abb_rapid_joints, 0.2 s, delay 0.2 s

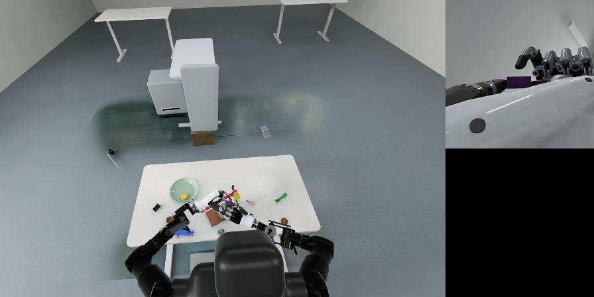R joints 41 -29 14 95 36 17 8, 380 -3 303, 48 41 78, 42 67 -61, 22, tips -26 117 185, -32 165 206, -38 125 157, -59 130 148, -79 136 140. L joints -38 30 -41 -92 63 -7 -10, 381 1 309, -32 -94 -10, 92 -34 21, 27, tips 10 117 196, 12 178 203, 23 127 151, 45 133 146, 66 138 140. Camera -45 34 1238, 65 -2 -76, -5 -100 -2
T_ROB_R: MoveAbsJ [40.8,-29.0,14.2,95.2,35.5,17.5,8.4], vmax, fine, tool0;
T_ROB_R: g_MoveTo 22.2;
T_ROB_R: Set_thumb [-26.4,116.9,185.4];
T_ROB_R: Set_index [-32.3,164.9,205.7];
T_ROB_R: Set_middle [-38.2,124.8,157.0];
T_ROB_R: Set_ring [-58.6,130.3,148.2];
T_ROB_R: Set_little [-78.9,136.4,140.3];
T_ROB_L: MoveAbsJ [-37.7,29.7,-40.6,-92.0,63.1,-6.9,-9.9], vmax, fine, tool0;
T_ROB_L: g_MoveTo 26.8;
T_ROB_L: Set_thumb [9.7,117.0,196.4];
T_ROB_L: Set_index [11.8,177.6,203.1];
T_ROB_L: Set_middle [22.9,127.2,150.8];
T_ROB_L: Set_ring [44.6,132.9,145.6];
T_ROB_L: Set_little [65.9,137.6,140.2];

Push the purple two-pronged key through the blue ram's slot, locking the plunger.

T_ROB_R: g_MoveTo 0.0;
T_ROB_R: Set_thumb [-26.4,116.8,185.5];
T_ROB_R: Set_index [-32.3,165.0,205.7];
T_ROB_L: MoveAbsJ [-37.7,31.3,-41.2,-90.6,62.3,-8.6,-11.9], vmax, fine, tool0;
T_ROB_L: g_MoveTo 32.2;
T_ROB_L: Set_thumb [9.7,117.4,196.3];
T_ROB_L: Set_index [11.8,177.0,203.1];
